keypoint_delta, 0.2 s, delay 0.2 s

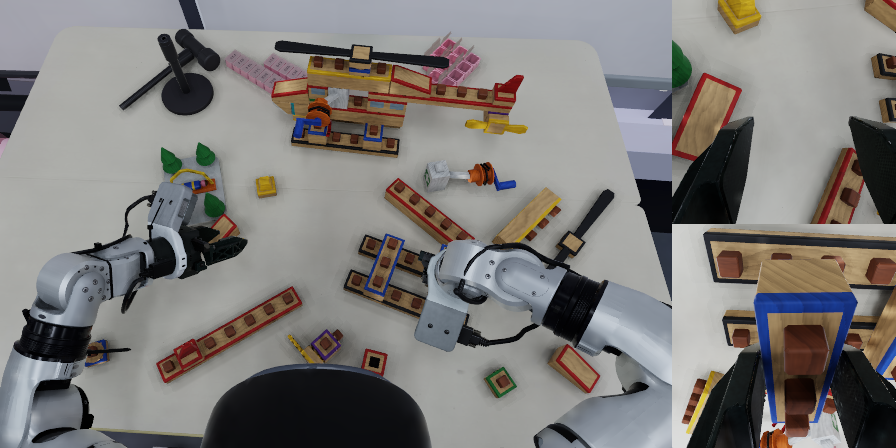R 151 626 195, 8 98 18, -95 2 33, 31. L -157 609 256, 57 65 51, 82 -40 -42, 54. Camera 700, 0 91 42, 100 0 0

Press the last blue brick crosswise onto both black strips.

R510512496472499513532498494 L500500500503499498496502502
